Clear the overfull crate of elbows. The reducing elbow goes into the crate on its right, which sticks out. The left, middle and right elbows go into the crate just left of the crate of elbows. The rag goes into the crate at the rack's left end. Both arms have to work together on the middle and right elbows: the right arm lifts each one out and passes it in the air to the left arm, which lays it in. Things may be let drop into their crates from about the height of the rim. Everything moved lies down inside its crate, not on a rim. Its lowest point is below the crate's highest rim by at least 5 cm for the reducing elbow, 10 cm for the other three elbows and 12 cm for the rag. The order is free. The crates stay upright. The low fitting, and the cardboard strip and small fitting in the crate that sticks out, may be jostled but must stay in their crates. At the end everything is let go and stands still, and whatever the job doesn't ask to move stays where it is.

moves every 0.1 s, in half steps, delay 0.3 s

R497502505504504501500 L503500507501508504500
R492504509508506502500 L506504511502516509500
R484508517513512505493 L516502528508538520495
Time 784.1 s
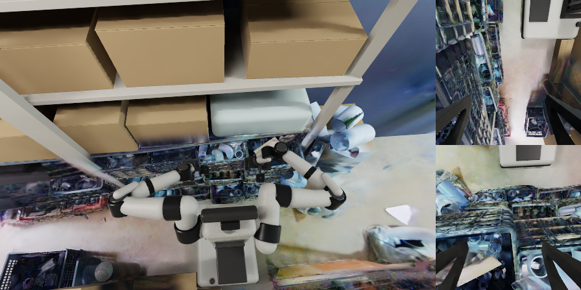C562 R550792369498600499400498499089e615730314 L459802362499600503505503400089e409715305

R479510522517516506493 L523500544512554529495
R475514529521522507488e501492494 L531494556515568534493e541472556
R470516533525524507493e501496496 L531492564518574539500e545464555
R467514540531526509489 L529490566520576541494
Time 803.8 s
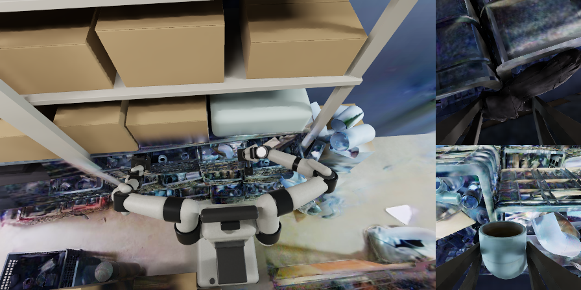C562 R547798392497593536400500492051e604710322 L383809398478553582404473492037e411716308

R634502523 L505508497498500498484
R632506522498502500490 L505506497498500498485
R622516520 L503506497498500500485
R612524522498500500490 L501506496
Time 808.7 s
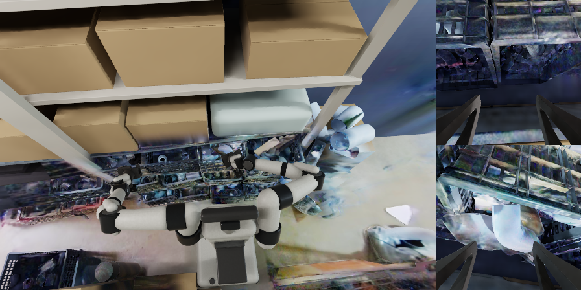C562 R516800395491576564407516467067e599729333 L378794377487563577401499483066e410701288

R502506498 L501488506
R502504498 L499488506
L499490504
L498494502
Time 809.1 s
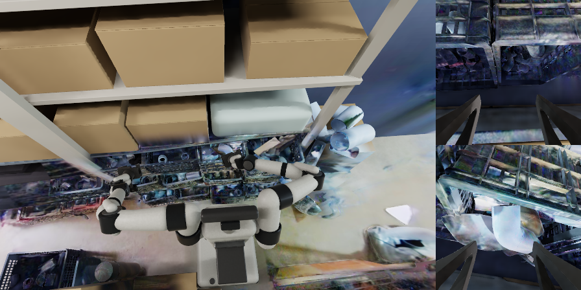C562 R516800395491576564407517467067e599729333 L379793377487563577401500484066e410701287

hold
hold
hold
R499508506 L513498499498498498500
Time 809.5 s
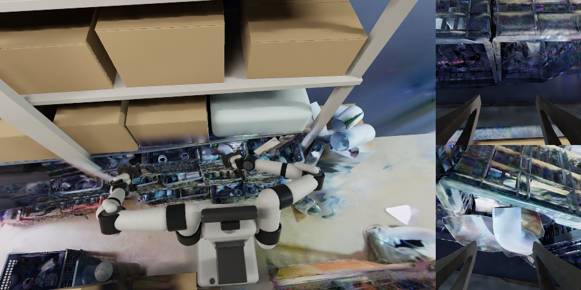C562 R517801395491576564407517467067e598730333 L379792377487562577401500483066e411700287

R497516514 L527496498497498495500
R494532527498500498500 L542494497495500493500
R489540534 L541494492493498494500
R488542536 L558496486490496490500
R487540530 L577492486486496487500
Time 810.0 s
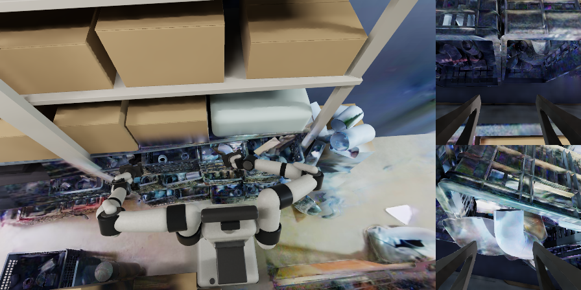C562 R517804397493577564407518468067e597732334 L384790378489563577401503484066e411699285

R491532523 L591488487487498485500
R490522518 L593484487487498485500
R492510509498498500460 L594488483485496484500
R495502503498498500460 L594488483485496484500
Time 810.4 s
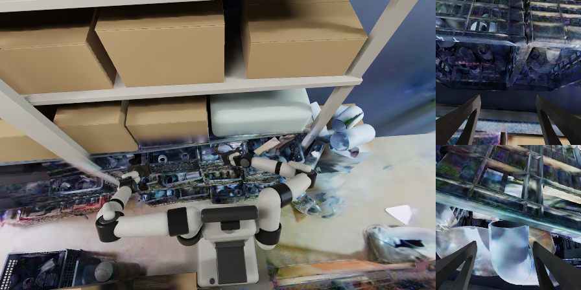C562 R516812404493577564407519468067e593737337 L399789376494570571402511481066e412696280

R503500505500502500460 L594488483485496483500
R503500507500502502460 L593490485485496483500
R502490502500502502460 L595488488485498484500
R503480497500502502460 L597486488485498484500
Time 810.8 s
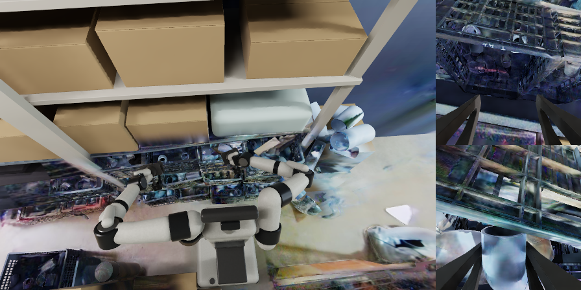C562 R515813404493577563408519466046e592738338 L418786373501577564405520477066e414694275

R500462490 L596484490485498484500
R501450484 L599486489485498484500
R504444474505498507490 L601488489485500483500
R504444462505496513490 L601486489485500483500
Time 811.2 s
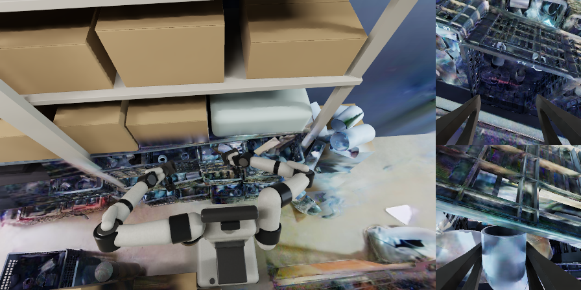C562 R515811403492578562408518466046e594736337 L437783370509583555409529471066e414693275

R507448446509496523490 L599488489485498484500
R505450438514494532490 L603488489485498484500
R503464431514492540490 L600488491487500485500
R503480429515490544490 L599488489487500485500
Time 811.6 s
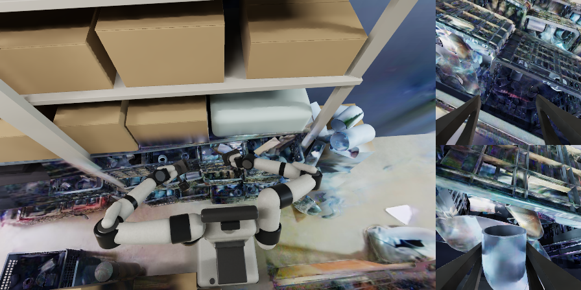C562 R514800395484574566407511465046e600731330 L457781368519587546414537466066e414692278

R498496432517490547490 L601490487485498484500
R491506437518488549490 L601490487483498484500
R486518440516488550490e504526482 L599494485485500484500
R485524446516488548490e492540498 L596496484485500484500
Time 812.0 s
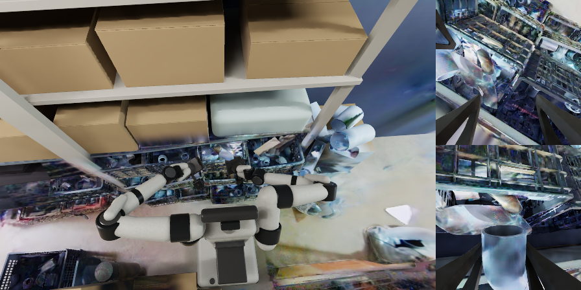C562 R513794382459555572410488458046e608728319 L477776366528587540419544461066e414692285

R483518457517488543490 L577498484486500487500
R473504464519488543490 L556500487490500492500e516492540
R480512467510490531490 L541502490493500494500e518488530
R487510477506494520490 L535498497497500497500
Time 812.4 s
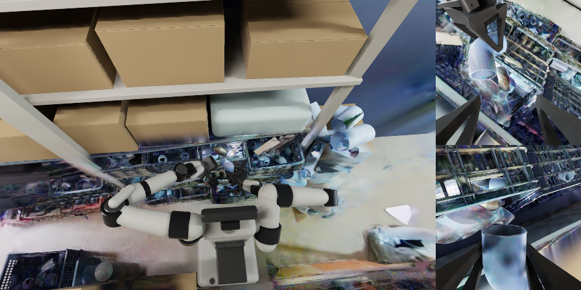C562 R511798371439529573422466448046e609734314 L495774364538587532425549456066e415693294

R490496492506496511490 L520498504
R492492500503498505490 L507500504
R497492503
R497492503
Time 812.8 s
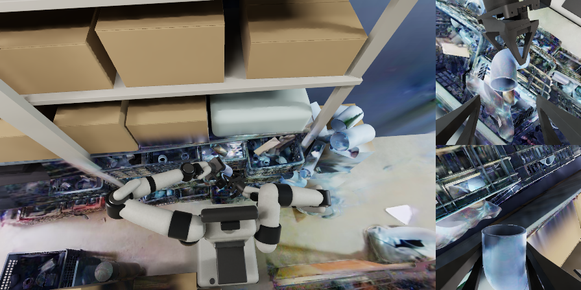C562 R509801366432516572430457444046e607742316 L502774362540587528426549453066e417692299

R497492503
R497492503
R498494502 L499502504
hold
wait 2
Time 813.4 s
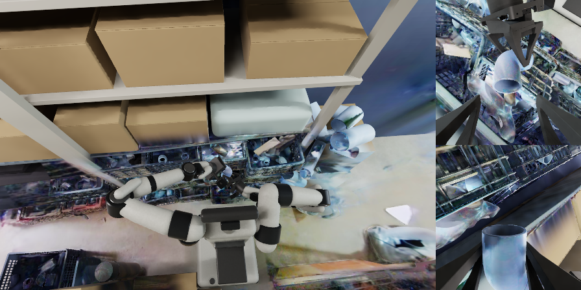C562 R509800366432515572430457443046e606742316 L502774362540587528426549453066e417692300

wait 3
L503508503
L507516506500500498500
L516530512501500496500
L521544515501500494500
L524548513e517518553
